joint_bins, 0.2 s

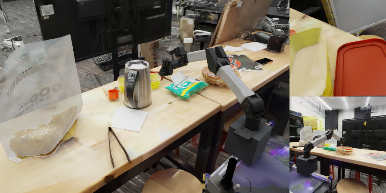R joints -16 157 132 -17 -71 -26, 615 -14 27, 49 84 -23, 81 -54 -24, 0. Camera -287 938 679, 63 -58 -52, -68 -73 0

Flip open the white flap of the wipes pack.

128 129 131 124 129 126 0
